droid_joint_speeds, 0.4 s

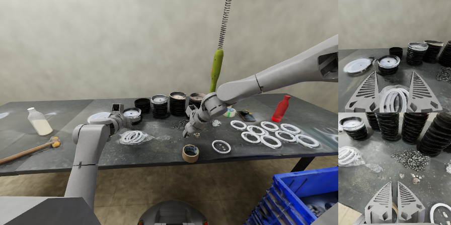R joints 26 -38 -134 -107 131 -16 -32, 353 -79 68, 47 20 -86, 39 -92 1, 18. L joints 80 4 -6 -124 -1 64 -5, 436 278 144, 91 0 -42, 0 -100 -1, 118. Base. Camera -233 24 567, 87 0 -50, 0 -100 -1

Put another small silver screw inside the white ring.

[-0.23, 0.33, 0.08, 0.45, 0.02, -0.05, 0.15, 0.84, 0.00, 0.00, 0.00, 0.00, 0.00, 0.00, 0.00, 0.01, 0.000, 0.000, 0.000]
